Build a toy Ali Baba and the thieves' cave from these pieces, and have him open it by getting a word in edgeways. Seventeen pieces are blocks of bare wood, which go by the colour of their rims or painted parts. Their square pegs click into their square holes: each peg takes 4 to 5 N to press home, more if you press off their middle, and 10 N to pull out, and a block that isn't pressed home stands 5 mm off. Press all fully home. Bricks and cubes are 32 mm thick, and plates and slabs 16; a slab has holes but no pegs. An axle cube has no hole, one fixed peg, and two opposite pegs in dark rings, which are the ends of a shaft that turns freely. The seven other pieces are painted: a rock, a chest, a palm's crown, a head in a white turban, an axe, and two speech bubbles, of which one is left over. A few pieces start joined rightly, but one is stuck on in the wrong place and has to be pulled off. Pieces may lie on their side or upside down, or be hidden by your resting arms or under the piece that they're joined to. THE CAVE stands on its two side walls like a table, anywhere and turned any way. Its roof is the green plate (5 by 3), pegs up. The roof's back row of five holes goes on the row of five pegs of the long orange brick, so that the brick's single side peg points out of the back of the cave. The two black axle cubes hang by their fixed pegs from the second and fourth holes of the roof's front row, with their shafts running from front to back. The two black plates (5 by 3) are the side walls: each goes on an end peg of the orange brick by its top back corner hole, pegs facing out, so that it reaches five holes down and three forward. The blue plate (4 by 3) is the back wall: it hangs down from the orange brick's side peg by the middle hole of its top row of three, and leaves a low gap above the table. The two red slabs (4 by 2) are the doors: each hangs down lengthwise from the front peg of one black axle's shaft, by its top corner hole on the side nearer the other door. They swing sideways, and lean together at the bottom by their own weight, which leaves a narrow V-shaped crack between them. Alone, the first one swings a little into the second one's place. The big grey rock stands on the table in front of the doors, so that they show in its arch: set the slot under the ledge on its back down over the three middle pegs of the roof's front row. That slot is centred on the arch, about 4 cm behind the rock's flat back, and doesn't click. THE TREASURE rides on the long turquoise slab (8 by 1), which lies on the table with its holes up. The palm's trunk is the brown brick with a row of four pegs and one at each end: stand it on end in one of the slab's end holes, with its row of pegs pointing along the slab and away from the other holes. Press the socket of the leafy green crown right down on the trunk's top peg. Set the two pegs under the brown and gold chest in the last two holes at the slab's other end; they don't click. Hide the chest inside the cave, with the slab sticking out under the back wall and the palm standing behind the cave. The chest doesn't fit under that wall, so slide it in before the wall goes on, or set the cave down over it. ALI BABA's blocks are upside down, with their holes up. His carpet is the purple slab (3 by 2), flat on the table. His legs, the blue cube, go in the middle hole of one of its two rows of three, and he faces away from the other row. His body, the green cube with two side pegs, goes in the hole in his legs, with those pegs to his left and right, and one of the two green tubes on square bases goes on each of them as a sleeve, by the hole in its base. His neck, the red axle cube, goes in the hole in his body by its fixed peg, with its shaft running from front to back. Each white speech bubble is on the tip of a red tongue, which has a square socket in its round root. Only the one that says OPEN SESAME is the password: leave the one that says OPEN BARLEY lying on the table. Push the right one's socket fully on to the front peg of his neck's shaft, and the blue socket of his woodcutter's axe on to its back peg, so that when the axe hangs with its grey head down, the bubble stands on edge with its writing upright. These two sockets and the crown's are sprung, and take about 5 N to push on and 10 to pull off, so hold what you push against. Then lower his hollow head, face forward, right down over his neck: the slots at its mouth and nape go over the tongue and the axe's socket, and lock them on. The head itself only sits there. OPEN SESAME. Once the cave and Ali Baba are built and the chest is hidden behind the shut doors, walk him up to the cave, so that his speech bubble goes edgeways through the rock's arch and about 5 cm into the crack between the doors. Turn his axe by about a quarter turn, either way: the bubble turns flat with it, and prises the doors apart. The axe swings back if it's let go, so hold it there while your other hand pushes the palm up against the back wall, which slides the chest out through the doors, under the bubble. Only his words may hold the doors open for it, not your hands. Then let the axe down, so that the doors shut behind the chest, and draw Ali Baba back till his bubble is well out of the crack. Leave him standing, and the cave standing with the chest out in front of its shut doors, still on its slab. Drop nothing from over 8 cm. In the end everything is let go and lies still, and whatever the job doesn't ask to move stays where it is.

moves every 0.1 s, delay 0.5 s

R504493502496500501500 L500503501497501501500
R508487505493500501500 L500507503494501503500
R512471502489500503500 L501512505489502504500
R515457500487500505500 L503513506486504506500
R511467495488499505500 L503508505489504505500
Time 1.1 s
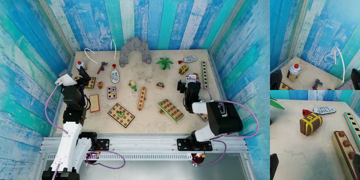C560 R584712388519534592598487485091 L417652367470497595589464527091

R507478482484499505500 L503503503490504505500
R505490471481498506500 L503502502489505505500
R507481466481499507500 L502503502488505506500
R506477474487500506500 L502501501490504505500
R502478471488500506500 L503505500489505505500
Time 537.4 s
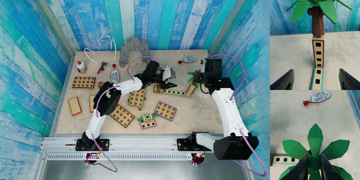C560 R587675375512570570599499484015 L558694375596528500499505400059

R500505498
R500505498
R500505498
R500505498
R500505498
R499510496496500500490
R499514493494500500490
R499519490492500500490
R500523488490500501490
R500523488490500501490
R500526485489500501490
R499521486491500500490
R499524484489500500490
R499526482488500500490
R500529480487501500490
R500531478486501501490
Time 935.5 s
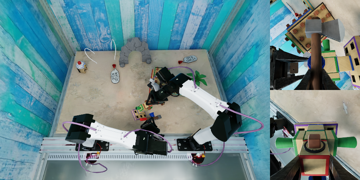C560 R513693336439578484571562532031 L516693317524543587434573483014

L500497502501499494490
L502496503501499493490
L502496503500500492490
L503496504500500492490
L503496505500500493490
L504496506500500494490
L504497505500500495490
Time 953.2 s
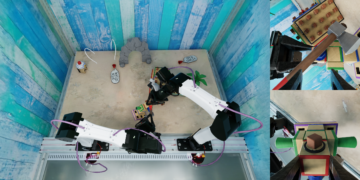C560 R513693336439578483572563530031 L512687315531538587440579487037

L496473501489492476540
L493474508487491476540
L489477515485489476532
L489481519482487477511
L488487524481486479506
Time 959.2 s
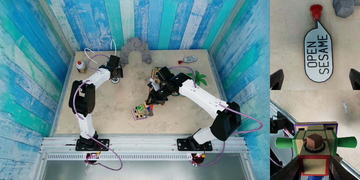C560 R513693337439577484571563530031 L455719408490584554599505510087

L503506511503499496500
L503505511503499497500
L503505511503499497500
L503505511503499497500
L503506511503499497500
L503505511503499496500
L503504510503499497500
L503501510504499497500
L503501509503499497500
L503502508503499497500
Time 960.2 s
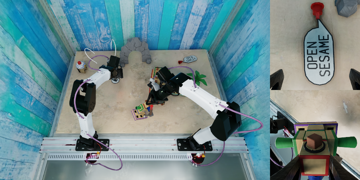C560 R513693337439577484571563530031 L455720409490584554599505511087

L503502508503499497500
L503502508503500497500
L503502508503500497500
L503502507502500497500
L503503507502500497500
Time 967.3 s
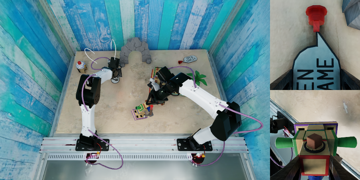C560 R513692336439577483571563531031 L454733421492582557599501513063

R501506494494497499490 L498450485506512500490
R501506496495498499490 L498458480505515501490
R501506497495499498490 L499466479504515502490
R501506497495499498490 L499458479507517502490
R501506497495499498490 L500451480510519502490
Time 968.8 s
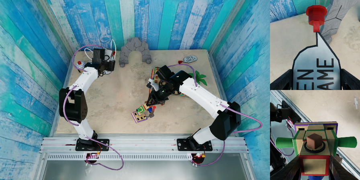C560 R513688333438575476564566539031 L452693414517567572595507471063

R501506498496500498490 L498472493522525509490
R500503499 L497478497523525509490
L496483500523525509490
L496497504522525509490
L495511508521526509490
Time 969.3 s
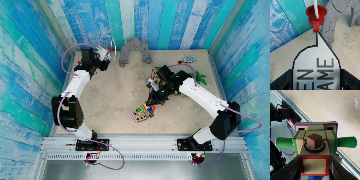C560 R513689333438575476564566539031 L447681412532554578584522450063

L497528510518526508490
L499537509518526507490
L504525502514521505490
L511524498515522504490
L515525495517523504490
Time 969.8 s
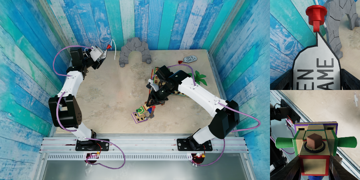C560 R513690333439575474565566537031 L441676415546538580566545440063

L514521494513519502490
L519528489512519502490
L525526485514521502490
L535525479517524502490
L543526474516525502490
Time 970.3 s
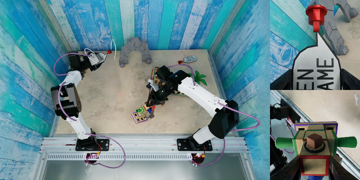C560 R513690333439575474565566537031 L438689421563529572545562436063

L536516476512519501490
L541507473513519502490
L543504470514519502490
L538506471511517501490
L541504468510518501490
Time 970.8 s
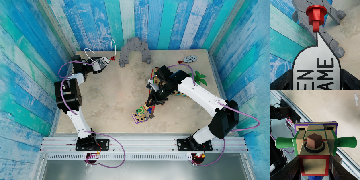C560 R513690333439575474565566537031 L442699420575522563531572438063

L541502466511518501490
L539503465510517500490
L540499462510517500490
L540494460512517500490
L537491460512516500490
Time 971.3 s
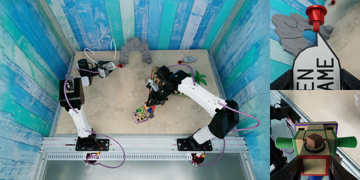C560 R513690333439575473565566537031 L454702414585515550516584447063

L537486457513516500490
L536480455514516500490
L535476454515515500490
L534475452516515500490
L532477451515515499490
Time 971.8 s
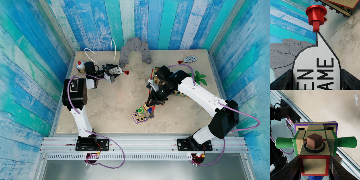C560 R513690333439575473565566537031 L467704405592511537506590457063

L530480452514515499490
L528480450514515499490
L527480449514515499490
L521482454512513499490
L519483456511512498490
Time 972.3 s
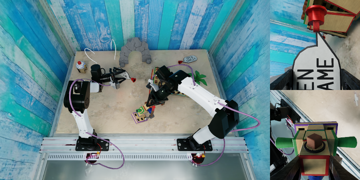C560 R513690333439575473565566537031 L480700393597507523499596472063

L515486459509510498490
L514488461508510499490
L512487464507509499490
L510488468506508499490
L508492469504507499490
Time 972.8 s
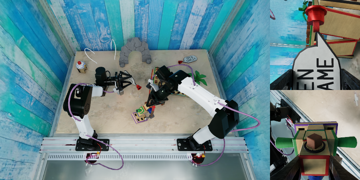C560 R513690333439575473565566537031 L490694378600504508497600491063

L507494472502506499490
L506494474502505499490
L505494476501504500490
L505495476500504500490
L505496476499503500490
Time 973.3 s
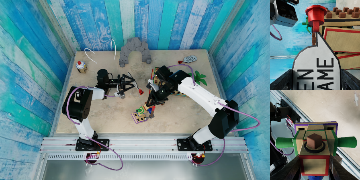C560 R513690333439575473565566537031 L494691371600502501498600501063

L505499478498503500490
L504499481498502500490
L503497485
L502497486
L502497487497501500490
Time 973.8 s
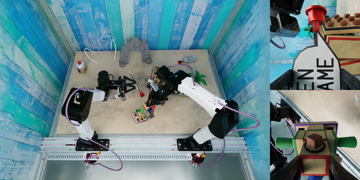C560 R513690333439575473565566537031 L496690367600501498499600505063

L502497487497501501490
L502497487497501501490
L502497487496501501490
L502499487496501501490
L502500488495501501490
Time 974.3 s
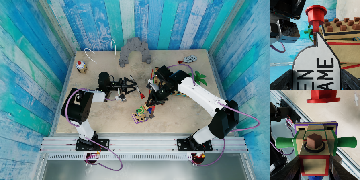C560 R513690333439575473565566537031 L497691365600501497499600506063

L502500488495501501490
L502500488495501501490
L502500488495501501490
L502500488495501501490
L501501489495501501490
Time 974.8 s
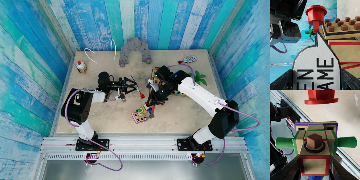C560 R513690333439575473565566537031 L496690365600501497499600507063

L500502494495500501490
L500503498496499501490
L500503499496499501490
L500503499496499501490
L500502499497500501490
L500502499497500500490
hold
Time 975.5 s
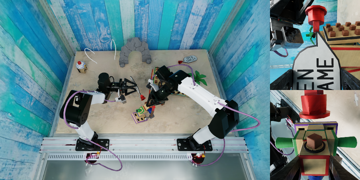C560 R513690333439575473565566537031 L497689362600501495499600507063

hold
hold
hold
hold
hold
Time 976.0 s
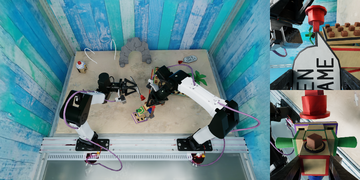C560 R513690333439575473565566537031 L497690362600501495499600504063

hold
hold
hold
hold
L503501498500501501490
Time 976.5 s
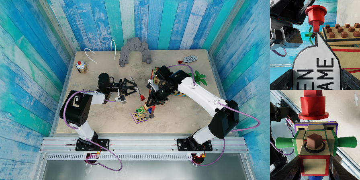C560 R513690333439575473565566537031 L497690362600501495499600503063

L505501496
L504501496501501502490
L503501496
L503500496
L503498495
L502498495
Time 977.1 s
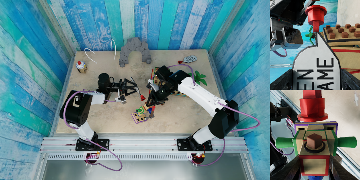C560 R513690333439575473565566537031 L498689361600501494499600503063

L500498498
L500498500
L499497501
L499498500
L499498500
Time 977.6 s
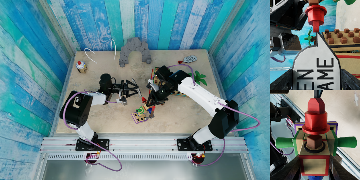C560 R513690333439575473565566537031 L499690359600502493498600503063

L499498500
L499497500
L499497500
L499498500
L500499501
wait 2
L500497500501500500490
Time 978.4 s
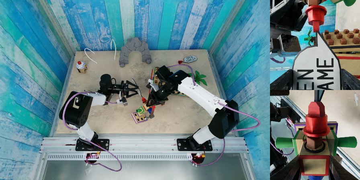C560 R513690333439575473565566537031 L499690358600502493498600504063

L500495500
L500495500
L500495500
L500496500
L500496500
L500496501
L500496501
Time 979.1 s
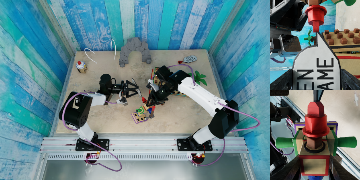C560 R513690333439575473565566537031 L499690358600502494498600504063

L500496501
L500496501
L500496500
L500496501
L500497501
L500498501
L500497501
L500497501
L500498501
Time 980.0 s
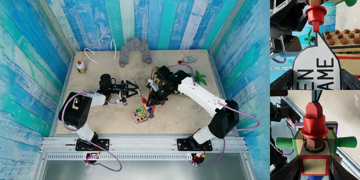C560 R513690333439575473565566537031 L499690358600503494498600504063

L500497501
L500497501
L500497501
L500497501
L500497501
L500498501
L500498501
L500498501
L500498501
L500498501
L500499502
L500499503
L500499503
L500499503
L501499503
L500499503
L500499503
L500499503
L500499503
L500499503
L500500503
L500501502
L500502501
L500502501
L500502501
L500502501
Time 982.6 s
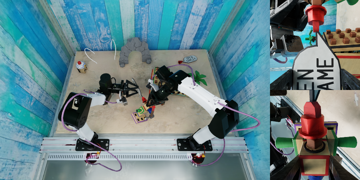C560 R513690333439575473565566537031 L499689358600502494498600505063

L500502501
L500502501
L500502501
L500502501
L500502501
L500502501
L500502501
L500502501
L500502500
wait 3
L500502499
L500503498498500501490
L500503497
L500504496
L500503496
L500502496
L500502496
L500502496
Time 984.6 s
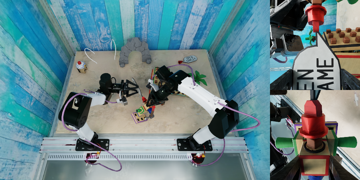C560 R513690333439575473565566537031 L499689359600503494498600504063

L500502496
L500502496
L500502496
L500502496
L500502496
L500501497
L500499498
L500498499
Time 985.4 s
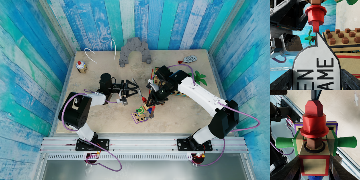C560 R513690333439575473565566537031 L499689359600503494497600504063

L500498499
L500498499
L500498499
L500498499
L500498499
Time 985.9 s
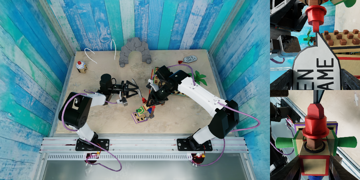C560 R513690333439575473565566537031 L499690358600503493497600503063

L500498499
L500498499
L500498500
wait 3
L500498501
L500497502
L500498502
L500498502
L500498502
L500498502
L500498502
L500498502
L500498502
L500498502
L501498502
L501497502
L500497502
L500497502
L501497502
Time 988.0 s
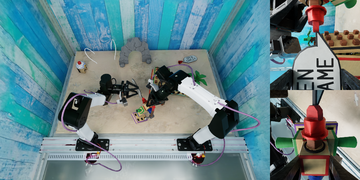C560 R513690333439575473565566537031 L499690358600503493497600503063

L501497502
L501497502
L500497502
L501497502
L501497502
L501497502
L500497502
L500497502
L500498502
L500498501
L500498501
L500498501
L500498501
L500498502
L500498502
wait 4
L501501499
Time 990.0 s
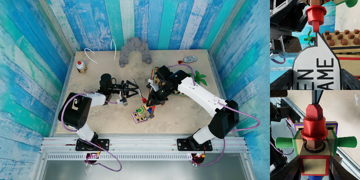C560 R513690333439575473565566537031 L500689358600503493497600503063

L502501497
L503501496500502500490
L504501495
L505501494
L505501494500502500490
L504501495
L503501496
L502501497
L502501497
L502501497
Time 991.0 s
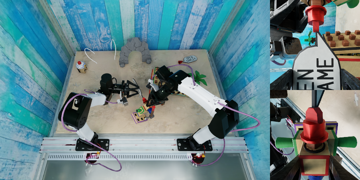C560 R513690333439575473565566537031 L500689357600503492497600503063

L502501497
L502501497
L501501498
L501501498
L500501498
L500501498
L500501498
L500501498
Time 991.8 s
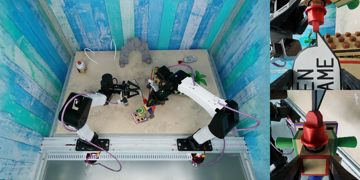C560 R513690332440575473566566536031 L501689357600503491497600504063

L500501498
L500501498
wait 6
L500502499
L500502499
L500503499
L500503498499501500490
L501503498
L502503498
L502502498
L502502497
L502502498
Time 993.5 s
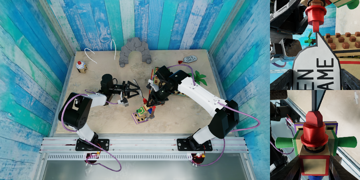C560 R513690332440575473566566536031 L501689357600503492497600504063

L502502498
L502502498
L502502498
L502502498
L502502498
L502502498
L501502498
L501502499
R499500502 L501501499
R497499506503500502490 L500502495498501500490
R496498510505500503490 L500503491497501499490
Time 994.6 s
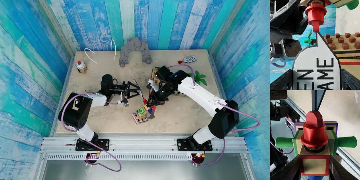C560 R514690332440575472566566536031 L501690356600503492497600503063

R494498513507500504490 L500504486496502498490
R492497517508501505490 L501504482496503498490
R492496519509501505490 L500504481496504498490
R491495523511501506490 L500505478496507499490
R489494526513502507490 L502505474496510500490
R488492530515502507490 L504505470496513500490
R488492530515502507490 L504505471496514501490
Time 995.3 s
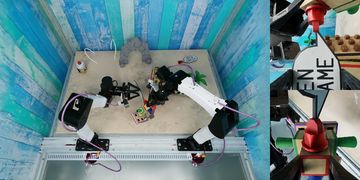C560 R513690332440575473566566536031 L501690355600502494498600501063

R486491534517502508490 L505504468496516501490
R485490537518503509490 L505504465496518501490
R484489539519503509490 L505504463496518501490
R483488542520503510490 L506504460496520501490
R482487544522503510490 L506504458496521501490
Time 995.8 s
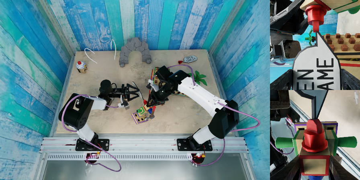C560 R514690332440575473566566536031 L501691354600499499501600501063

R481486547523503511490 L506504455497522501490
R481486547523503511490 L506504456497522501490
R481486547523504511490 L506504456497522501490
R481486548523504511490 L505504457497523501490
R481486548523504511490 L505503457497523501490
